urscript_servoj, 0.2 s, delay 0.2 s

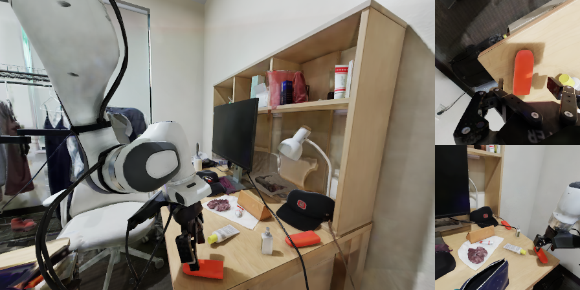R joints -18 8 5 -151 -42 170 67, 458 -73 53, 19 -15 -97, 61 79 0, 78. Camera 292 -400 394, 54 83 -14, 84 -55 3
servoj([-0.3125, 0.1440, 0.0900, -2.6419, -0.7373, 2.9734, 1.1699])
rq_move(29)

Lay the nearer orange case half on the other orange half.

servoj([-0.2996, 0.1545, 0.0758, -2.6251, -0.7604, 2.9793, 1.1969])
